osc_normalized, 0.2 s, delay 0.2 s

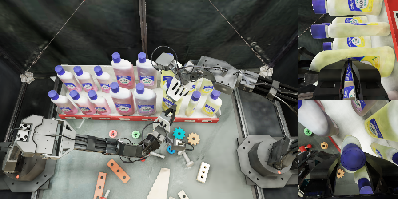R 227 -106 194, 20 27 -94, 81 -58 1, 43. L 186 -111 134, 78 -60 -15, -11 10 -99, 0. Camera -140 -20 875, 44 1 -90, -1 -100 -2

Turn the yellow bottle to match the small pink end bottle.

[-0.017, 0.008, 0.000, -0.002, -0.002, 0.204, 1.00, -0.009, -0.019, 0.002, 0.000, 0.000, 0.000, 1.00]
